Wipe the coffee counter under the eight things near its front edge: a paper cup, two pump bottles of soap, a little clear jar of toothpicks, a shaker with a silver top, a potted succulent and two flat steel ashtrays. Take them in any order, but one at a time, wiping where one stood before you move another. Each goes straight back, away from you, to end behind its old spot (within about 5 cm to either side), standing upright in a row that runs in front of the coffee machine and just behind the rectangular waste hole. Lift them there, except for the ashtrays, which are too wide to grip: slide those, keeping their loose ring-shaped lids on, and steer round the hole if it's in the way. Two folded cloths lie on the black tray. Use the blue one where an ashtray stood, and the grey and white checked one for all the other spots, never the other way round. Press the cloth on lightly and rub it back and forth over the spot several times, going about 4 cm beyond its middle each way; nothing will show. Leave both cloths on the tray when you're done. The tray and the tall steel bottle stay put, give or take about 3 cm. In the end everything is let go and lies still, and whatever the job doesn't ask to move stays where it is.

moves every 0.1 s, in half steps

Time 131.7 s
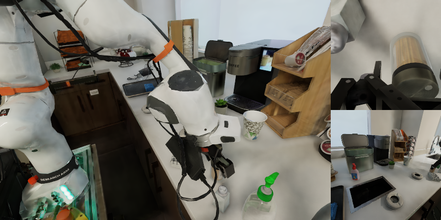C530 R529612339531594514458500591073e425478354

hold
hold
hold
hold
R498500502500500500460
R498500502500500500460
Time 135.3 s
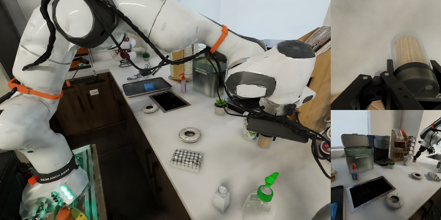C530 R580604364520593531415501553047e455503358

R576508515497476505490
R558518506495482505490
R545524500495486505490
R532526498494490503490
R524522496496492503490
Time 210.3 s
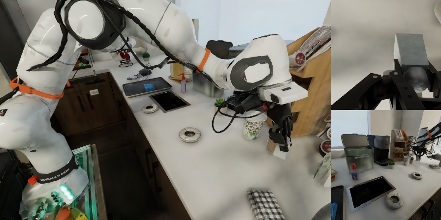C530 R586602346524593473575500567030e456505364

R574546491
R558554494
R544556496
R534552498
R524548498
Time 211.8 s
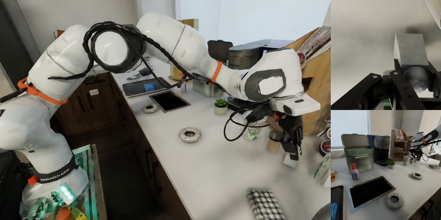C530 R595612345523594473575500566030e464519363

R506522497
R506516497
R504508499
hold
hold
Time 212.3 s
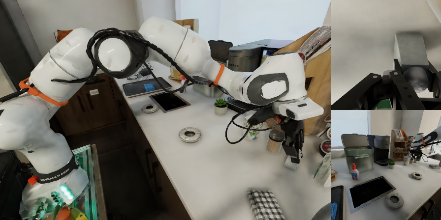C530 R596614344522594474575501566030e465522362

hold
hold
hold
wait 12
R496500501500500500540
R496500501500500500540
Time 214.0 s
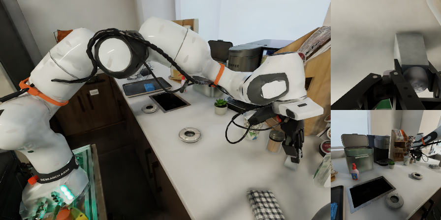C530 R596614345522594474575501566034e465522362

R489472508500500500540
R484442515500500500540
R476414516496492503540
R468396512491484506533
R459398497486472511524
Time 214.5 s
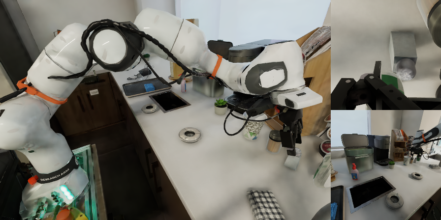C530 R594605348522594475572502570077e463517363

R456408481480464516515
R454426470477458518507
R457440463475456521500
R459452463475454521500
R461456464476454523500
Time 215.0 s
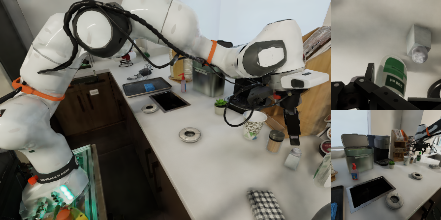C530 R588594345518594470550518585088e458508362

R464460468476454523500
R464460470476454525500
R464462470476454525500
R466464467478454524500
R465466465478454524500
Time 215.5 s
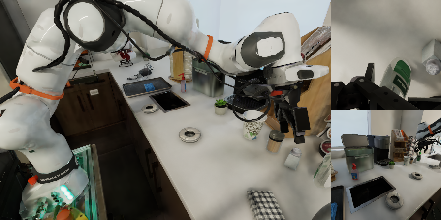C530 R582589340513592463520534592088e455504362

R465470464478454526500
R463474462478456526500
R463476462479456528500
R463480462479458528500
R463480462479458530500
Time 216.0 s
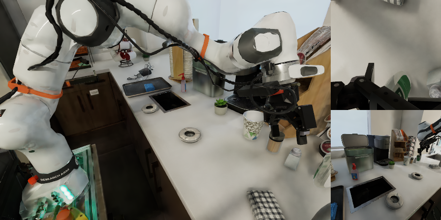C530 R575588335507589456487545588088e453501361

R465482462479458530500
R464484460481458532500
R466486459481458532500
R466488459484460533500
R466492459484460533500
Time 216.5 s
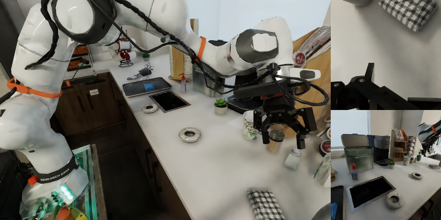C530 R569588330501586449458547578088e452500361

R468494459486460533500
R471500460486460535500
R471502460488460535500
R473508462488460535500
R475512464488460535500
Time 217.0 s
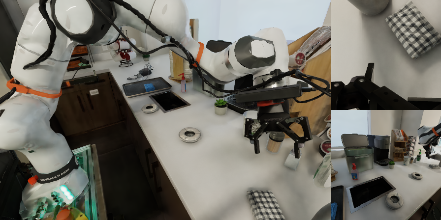C530 R562591325494582443428536559088e452499361

R477520463489460532500
R480526465489460532500
R482534465489458532500
R484540466489458532500
R497530472492468522500
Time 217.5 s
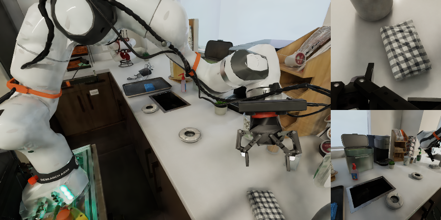C530 R555598320489577437410518539088e452500360

R504530475493470517500
R510528476495472515500
R512528476495472515500
R517522479495478509500
R519520480495480507500
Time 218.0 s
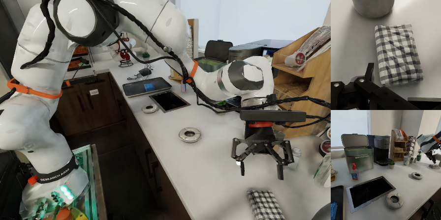C530 R551604318487574434404506525088e453500360

R519516480495482505500
R519516480497482505500
R519516482497482505500
R519516482497482505500
R519516482496482503500
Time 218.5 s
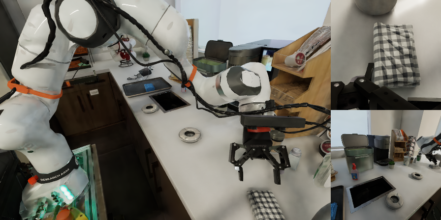C530 R550607317488573433402499517088e453501360

R522512484496486501500
R524508486498490498500
R524504488497492496500
R526500487497494494500
R528500487497494494500
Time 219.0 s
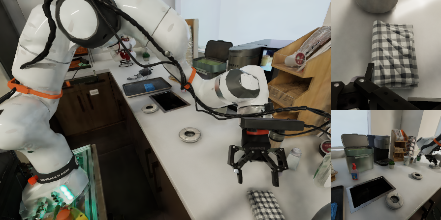C530 R550608316488572432401497514088e453501360

R528500489497494492500
R523500490499496494500
R517500493
R511500496
R508500501
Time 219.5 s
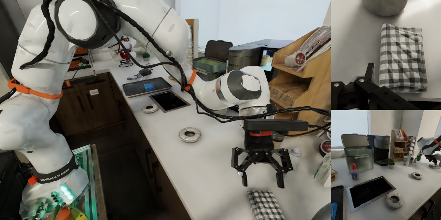C530 R552609315491572431401499511088e454501359

R507500503
R505500503
hold
hold
hold
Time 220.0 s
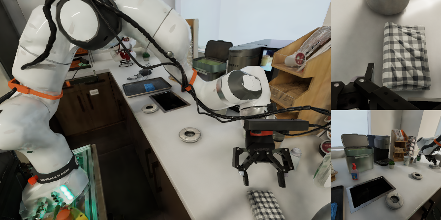C530 R553609315492572431401500511088e454502359

hold
R498498498
R498498498
R498498498
R498498498
R498498498
R498498498
R498498498
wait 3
R497514484
R495528474
R496538466
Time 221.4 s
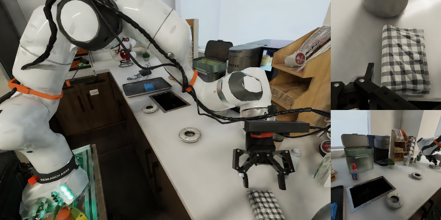C530 R552609314491572431401499512088e454502359

R499534472
R502532475
R503528481
R503526485
R504524487
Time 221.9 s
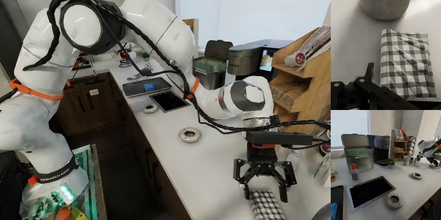C530 R552614308489571431401498513088e456505357

R502522487
R502522487
R502522487
R502522487
R503518491
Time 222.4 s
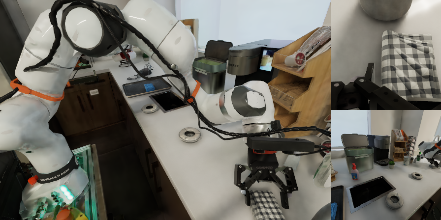C530 R551617306489571430401498513088e457506357

R501512496
R502508500
R502506502
R502506502
R502506502
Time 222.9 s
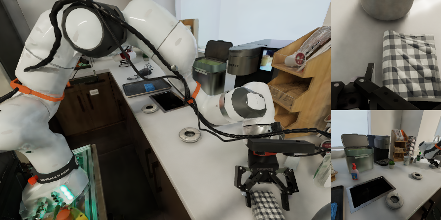C530 R552618305490571431401499513088e458506356

R500506502
R496506501
R496504501
R496500501
R496496501
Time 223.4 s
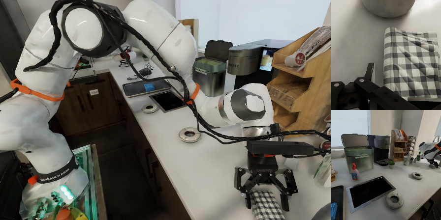C530 R552619306492572431401500512088e458506356

R498496500
R498494500
R498496500
R498496500
R498496500
R498496500
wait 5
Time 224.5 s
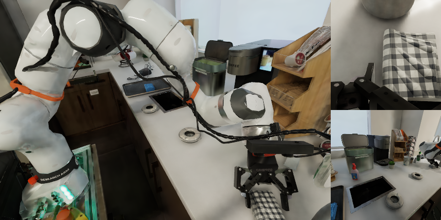C530 R552618305492572431401500512088e457506356

R500500500500502500460
R500500500500502500460
R500500500500502500460
R500500500500502500460
R500500500500502500460
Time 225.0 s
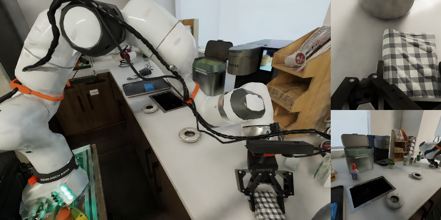C530 R552618305492572431401500512068e457505356

R500500502500502500460
R500500502500502500460
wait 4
R487478504
R475454508
R448454517
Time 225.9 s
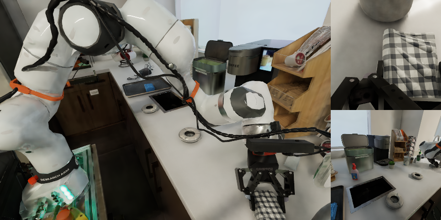C530 R551616305491572431401500513067e456504356

R421462526
R398476532
R386486534
R386496532498494500490
R388502532500494500490
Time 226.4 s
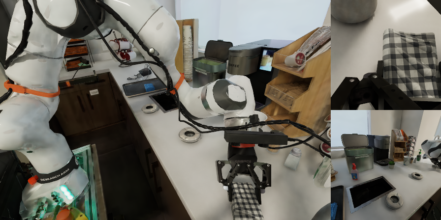C530 R536613310489572431401499515067e448495357

R411530526500492498490
R432554518502492498490
R432544520501494496490
R423528522502494498490
R429506523499494496490
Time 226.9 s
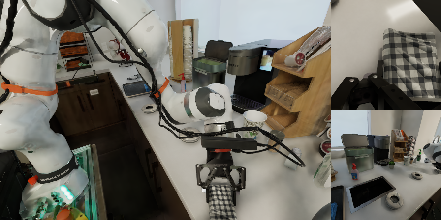C530 R524619313489571431401498514067e444491358

R424500528502494498490
R420502528504496497490
R452514517504496497490
R485522507504496497490
R531522490504494497490
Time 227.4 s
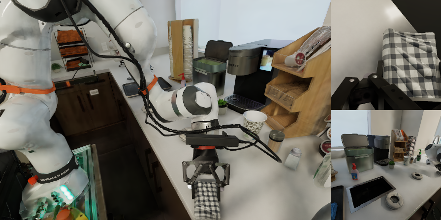C530 R514619316489571430401499514067e438486358

R564520481
R591520474
R610522466
R616524465
R616526467
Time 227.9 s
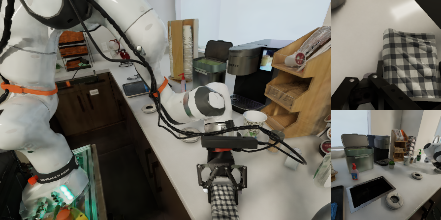C530 R525618312492571430401501513067e443490357

R609524471
R599524474
R551514489
R506504501
R460504517
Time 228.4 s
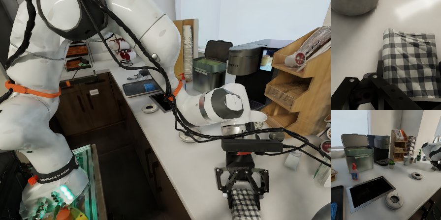C530 R538619309493572431401502512067e449496357

R428504527
R402504533
R387502536
R381502537
R380502535
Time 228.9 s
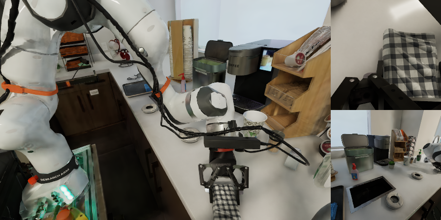C530 R524619313491572431401500513067e443491358

R390502532
R400502530
R450512515
R496522503
R545522488
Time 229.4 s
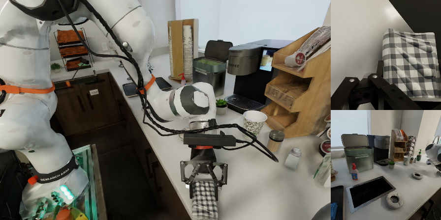C530 R513619317490571431401499513067e438486358

R575522479
R600522470
R614524466
R616524465
R616524467
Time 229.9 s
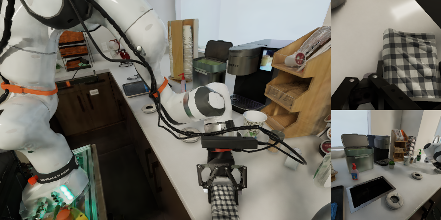C530 R527618312492572431401501513067e444491357

R609524471
R599524474
R549514489
R504504501
R458504517
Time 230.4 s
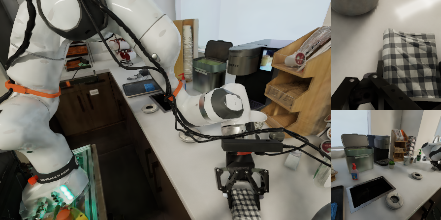C530 R538619309493572431401502512067e449496357

R428504527
R402504533
R387502536
R381502537
R380502535
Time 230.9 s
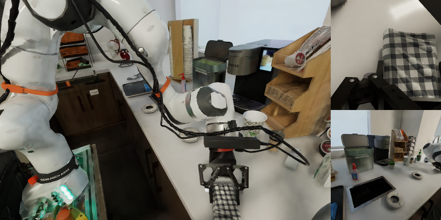C530 R524619313491572431401500513067e443491358

R390502532
R400502530
R450512515
R496522503
R545522488
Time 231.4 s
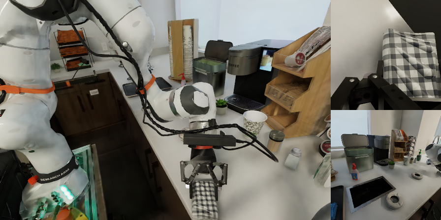C530 R513619317490571431401499513067e438486358

R575522479
R600522470
R614524466
R618524465
R616524467
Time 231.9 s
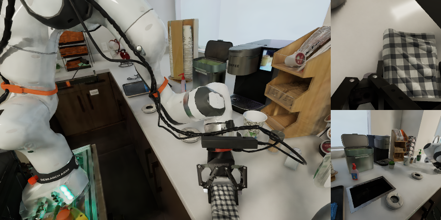C530 R527618312492572431401501513067e444491357

R607524471
R597524475
R549514489
R507504503
R460504517
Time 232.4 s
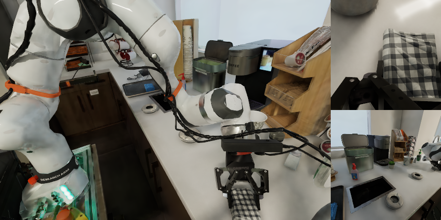C530 R538619308493572431401502512067e450497357

R430504527
R406504533
R416502529
R419502524
R427502521
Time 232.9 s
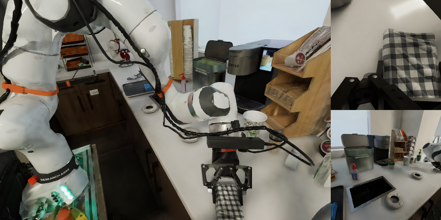C530 R527619313491572431401500513067e445492358

R432504518
R440504517
R450504515
R460504513
R466504512
